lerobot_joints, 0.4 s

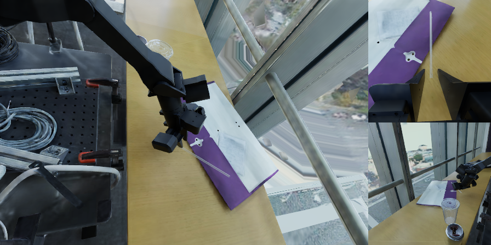R joints -3 138 98 -20 19 30, 553 -89 38, 45 -35 -82, -62 -78 -1, 27. Camera 347 -320 518, 37 50 -79, 93 -16 33
{"j1.pos": -3.4, "j2.pos": 138.0, "j3.pos": 98.2, "j4.pos": -20.3, "j5.pos": 19.0, "j6.pos": 30.3, "grip.pos": 31}

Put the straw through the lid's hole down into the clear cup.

{"j1.pos": -3.8, "j2.pos": 139.8, "j3.pos": 99.7, "j4.pos": -19.7, "j5.pos": 18.8, "j6.pos": 29.9, "grip.pos": 29}
